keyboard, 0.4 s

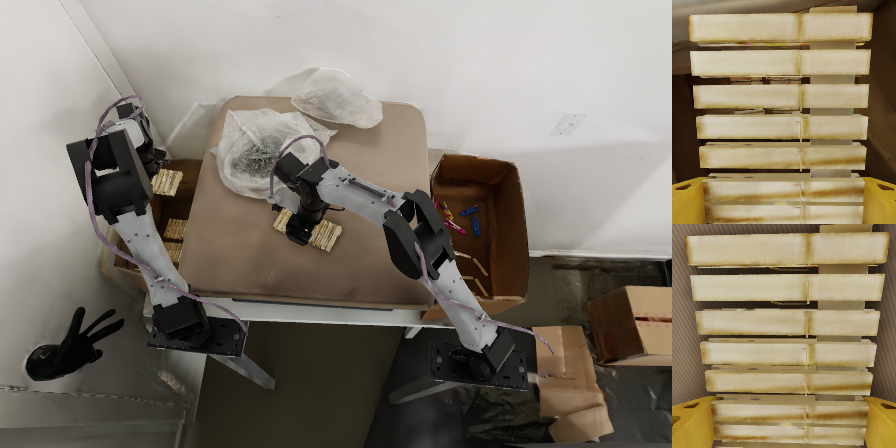R -59 879 453, -16 99 4, 42 3 91, 72. L -500 893 603, -30 95 11, 15 -7 99, 72. Camera 1281, 2 89 46, 100 -2 0

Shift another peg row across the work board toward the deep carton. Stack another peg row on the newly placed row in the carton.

R> x6 L> a8 f108 s16 x5
